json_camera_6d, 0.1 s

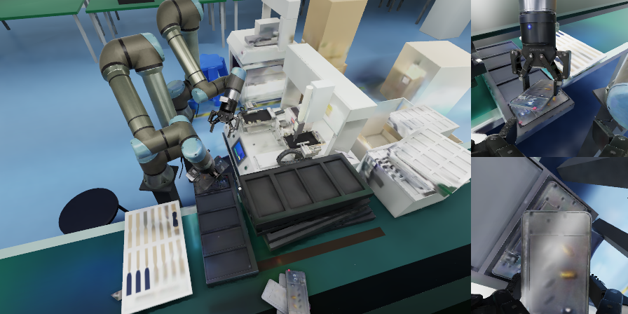R -109 72 1053, 11 33 94, -75 -60 29, 75. L -76 -104 1074, -30 95 -2, -93 -29 24, 87. Camera 963, 0 -66 -75
{"right": {"position": [-0.109, 0.072, 1.053], "rotation": [-0.655, 0.734, -0.178, -0.748, -0.596, 0.293], "gripper": 0.075}, "left": {"position": [-0.076, -0.104, 1.074], "rotation": [-0.225, -0.095, -0.970, -0.926, -0.288, 0.243], "gripper": 0.087}}

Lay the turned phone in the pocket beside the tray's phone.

{"right": {"position": [-0.103, 0.112, 1.037], "rotation": [-0.810, 0.547, -0.212, -0.583, -0.709, 0.398], "gripper": 0.035}, "left": {"position": [-0.076, -0.104, 1.074], "rotation": [-0.224, -0.095, -0.970, -0.926, -0.289, 0.242], "gripper": 0.088}}
